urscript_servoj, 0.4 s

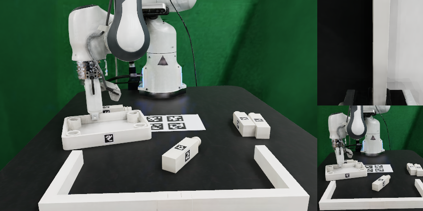R joints -21 23 -5 -155 52 177 47, 283 -218 31, 0 0 -100, 98 18 0, 7. Camera 1018 -99 274, -95 8 -29, 9 100 -2
servoj([-0.3637, 0.3967, -0.0922, -2.7023, 0.9049, 3.0901, 0.8125])
rq_move(234)

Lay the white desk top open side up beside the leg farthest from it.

servoj([-0.3500, 0.3880, -0.1062, -2.7069, 0.8992, 3.0840, 0.8199])
rq_move(200)
